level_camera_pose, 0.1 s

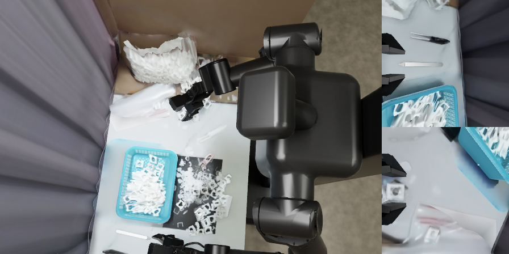R -39 1327 383, -43 86 -26, -52 0 86, 42. L -131 1260 -128, -67 73 14, 20 0 98, 32. Camera 1366, 0 97 24, 100 0 0
R490832346457586474448500586042 L467815218433573514520500598032

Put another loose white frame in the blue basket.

R492832348457586474449500586043 L467815218433573514520500598034
